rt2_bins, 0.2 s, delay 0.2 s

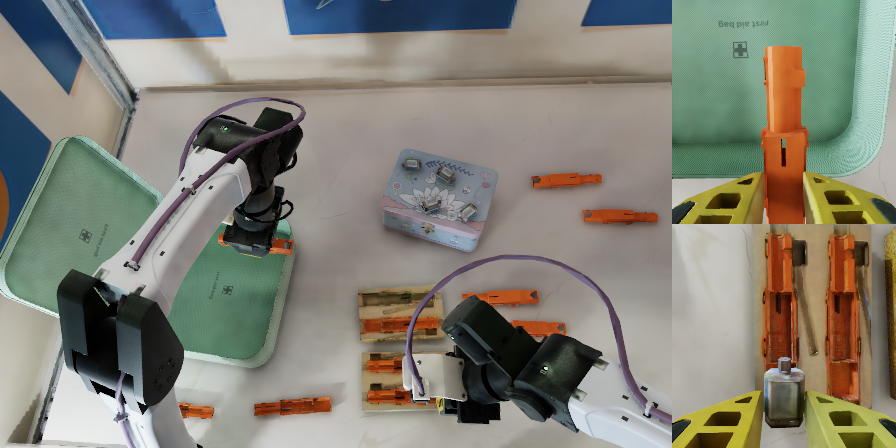R 144 -65 68, 1 44 -90, 100 4 3, 19. L 352 219 134, 2 19 -98, 99 -13 -1, 18. Camera 11 7 856, 45 11 -89, 5 -99 -10

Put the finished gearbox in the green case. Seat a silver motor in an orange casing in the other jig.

0 128 128 128 128 128 128 218 128 128 128 128 128 128 244
